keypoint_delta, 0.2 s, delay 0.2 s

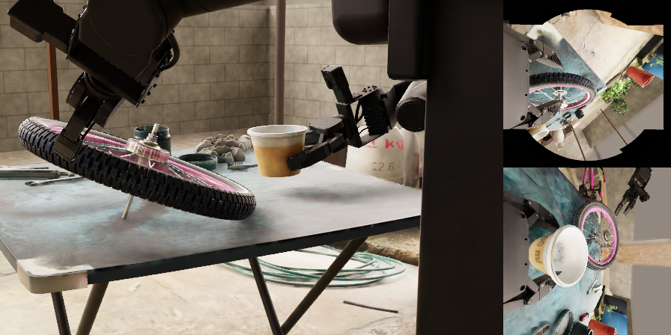R 39 239 1318, -85 37 -37, -40 -2 91, 96. L -224 121 920, -38 49 79, 45 -65 62, 85. Camera 296, 0 19 98, 100 0 0

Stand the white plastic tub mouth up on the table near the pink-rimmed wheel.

R497507503495500512504499493 L580524477489508495538522499
